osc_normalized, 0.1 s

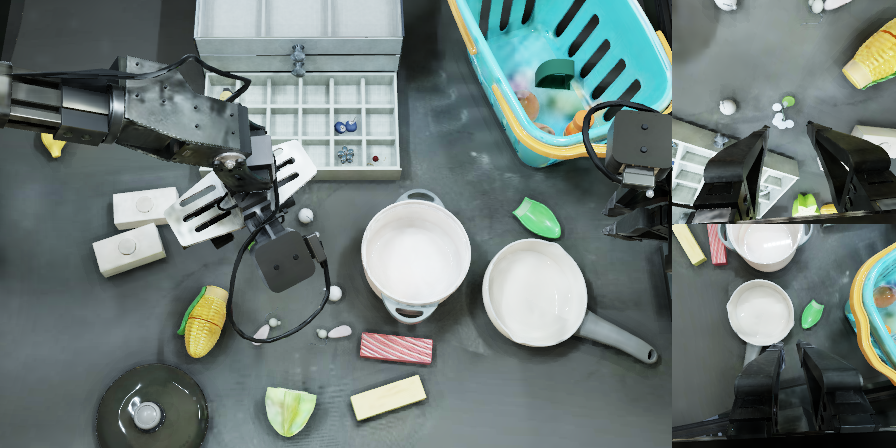R 23 -273 146, 7 45 -89, 99 -16 0, 11. L 63 89 40, 1 2 -100, -53 85 2, 37. Camera -254 -2 850, 36 -1 -93, 0 -100 1

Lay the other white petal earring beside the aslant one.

[0.000, 0.000, 0.000, 0.000, 0.000, 0.000, 0.67, 0.000, -0.002, -0.004, 0.000, 0.000, 0.000, -0.16]
